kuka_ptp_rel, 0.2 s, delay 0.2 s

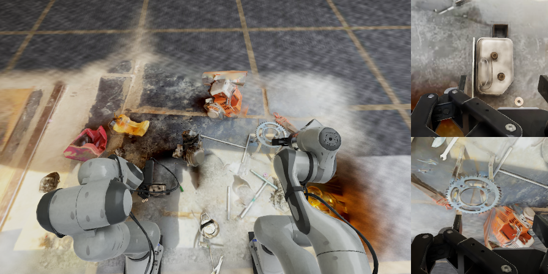R joints -4 -63 -7 -160 -2 127 -6, 353 -357 408, 50 1 -86, 0 100 1, 88. L joints 0 -11 4 -171 -45 150 -46, 293 284 69, -1 -36 -93, -100 -2 1, 87. Camera -160 22 1253, 55 -3 -84, -4 -100 1

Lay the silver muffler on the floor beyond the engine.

L: PTP_REL {A1 -1.48, A2 4.70, A3 -0.98, A4 1.87, A5 -7.68, A6 1.62, A7 5.73}
L: GRIP(87.4)
